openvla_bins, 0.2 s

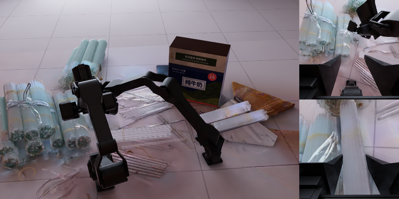R -267 50 1413, -45 34 83, 89 19 41, 47. L -227 45 1097, -21 30 93, 93 -22 28, 59. Camera 945, 0 -79 -62

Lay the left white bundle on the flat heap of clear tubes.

144 120 126 128 128 128 72 128 128 128 128 128 128 177
